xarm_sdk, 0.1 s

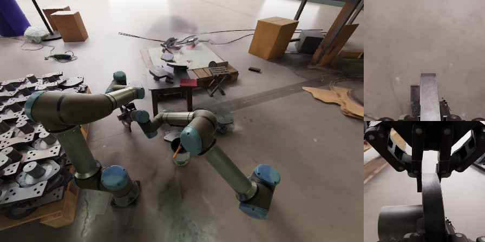R 514 446 177, 65 56 -52, 61 -79 -9, 21. L 577 498 188, 15 23 -96, 61 -78 -9, 21. Camera -340 57 954, 71 -1 -71, -2 -100 0
right.set_servo_cartesian([514.4, 446.3, 176.9, -170.0, -58.4, 29.4])
right.set_gripper_position(206)
left.set_servo_cartesian([577.3, 498.5, 187.8, -174.7, -14.9, 36.7])
left.set_gripper_position(207)

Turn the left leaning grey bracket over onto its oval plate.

right.set_servo_cartesian([516.0, 479.5, 176.9, -166.3, -58.7, 20.9])
right.set_gripper_position(101)
left.set_servo_cartesian([581.5, 522.4, 184.4, -172.8, -14.7, 31.7])
left.set_gripper_position(96)
